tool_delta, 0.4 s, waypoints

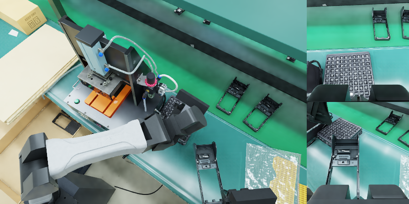R 215 625 -9, -8 62 78, 100 3 8, 3. L 96 621 211, 41 71 58, 80 2 -59, 4. Camera 745, 0 90 44, 100 0 0

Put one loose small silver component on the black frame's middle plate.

R500500500500500500497 L477585397450501548496
